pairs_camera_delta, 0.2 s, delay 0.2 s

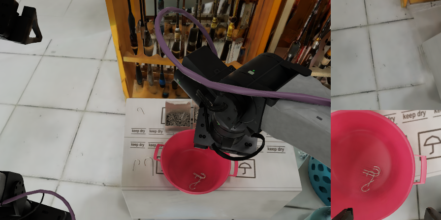R 109 60 549, 9 31 95, 98 16 -14, 45. L -298 -154 556, 11 13 99, 97 21 -13, 90. Camera 676, 0 -58 -82

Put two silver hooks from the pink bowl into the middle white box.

R: position x=-41 y=+20 z=+35 rotation rx=-0.1 ry=+1.6 rz=+3.1 grip=-1
